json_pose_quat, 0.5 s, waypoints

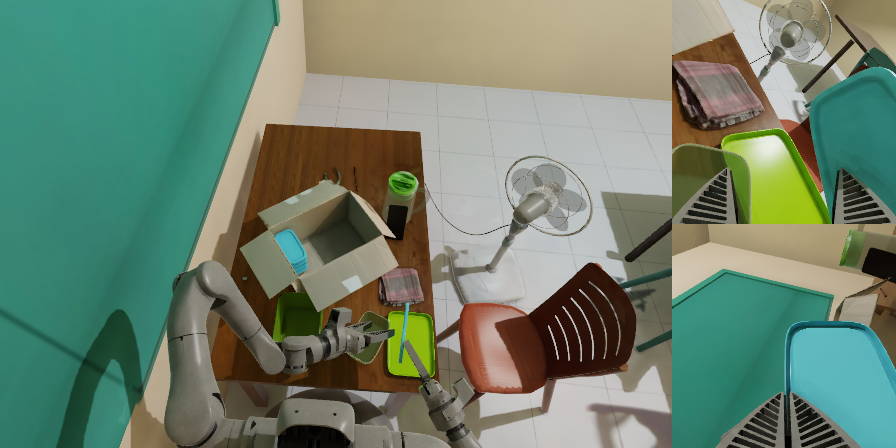R 319 -228 237, 83 52 18, 28 -13 -95, 1. L 390 -154 164, 45 -72 -53, -45 -69 57, 85. Camera -80 -32 1420, 57 3 -82, 7 -100 1
{"right": {"position": [0.319, -0.228, 0.237], "rotation": [0.617, -0.597, 0.234, -0.456], "gripper": 0.001}, "left": {"position": [0.390, -0.154, 0.164], "rotation": [0.371, 0.866, -0.124, 0.311], "gripper": 0.085}}

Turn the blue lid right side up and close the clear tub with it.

{"right": {"position": [0.315, -0.227, 0.246], "rotation": [0.653, -0.554, 0.255, -0.448], "gripper": 0.000}, "left": {"position": [0.382, -0.159, 0.192], "rotation": [0.522, 0.799, -0.052, 0.293], "gripper": 0.102}}
